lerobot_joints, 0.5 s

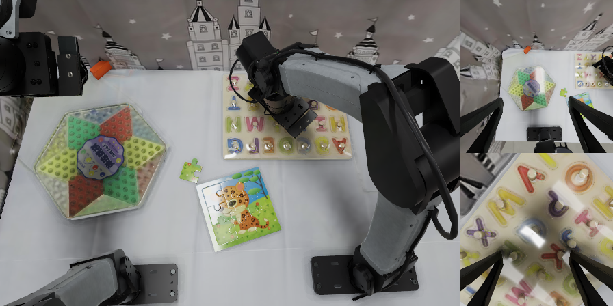R joints 28 113 73 -44 20 76, 357 -110 22, 23 -26 -94, -76 -64 -1, 98. L joints 12 76 98 -84 6 10, 271 271 314, 47 0 -88, 0 -100 0, 98. Camera 10 38 684, 35 -3 -94, -4 -100 1
{"right_j1.pos": 27.6, "right_j2.pos": 113.4, "right_j3.pos": 73.0, "right_j4.pos": -44.1, "right_j5.pos": 20.0, "right_j6.pos": 76.4, "right_grip.pos": 99, "left_j1.pos": 12.0, "left_j2.pos": 75.9, "left_j3.pos": 97.7, "left_j4.pos": -84.1, "left_j5.pos": 5.7, "left_j6.pos": 10.5, "left_grip.pos": 100}

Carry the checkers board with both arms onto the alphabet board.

{"right_j1.pos": 28.0, "right_j2.pos": 105.8, "right_j3.pos": 72.2, "right_j4.pos": -45.7, "right_j5.pos": 19.5, "right_j6.pos": 75.9, "right_grip.pos": 77, "left_j1.pos": 20.0, "left_j2.pos": 67.3, "left_j3.pos": 79.7, "left_j4.pos": -73.4, "left_j5.pos": 9.3, "left_j6.pos": 8.6, "left_grip.pos": 76}
